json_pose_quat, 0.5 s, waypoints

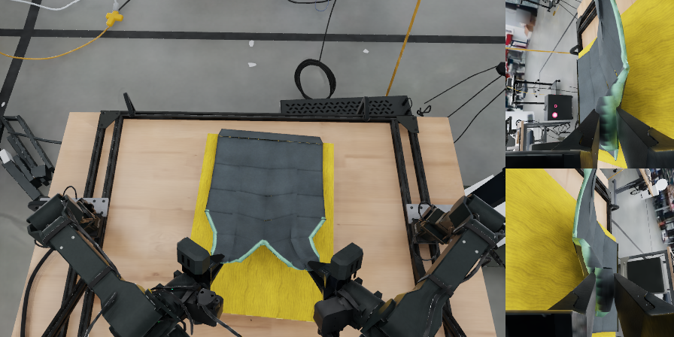R -149 -110 289, 62 65 -45, 57 2 82, 11. L -137 76 283, 65 -60 -46, -53 7 -85, 11. Camera -286 8 1040, 42 1 -91, 2 -100 0
{"right": {"position": [-0.149, -0.110, 0.289], "rotation": [0.092, 0.471, 0.709, 0.516], "gripper": 0.011}, "left": {"position": [-0.137, 0.076, 0.283], "rotation": [0.133, -0.458, 0.720, -0.504], "gripper": 0.011}}

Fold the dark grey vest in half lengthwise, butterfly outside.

{"right": {"position": [-0.246, -0.101, 0.210], "rotation": [0.057, 0.484, 0.723, 0.490], "gripper": 0.000}, "left": {"position": [-0.234, 0.083, 0.203], "rotation": [0.095, -0.460, 0.734, -0.491], "gripper": 0.000}}
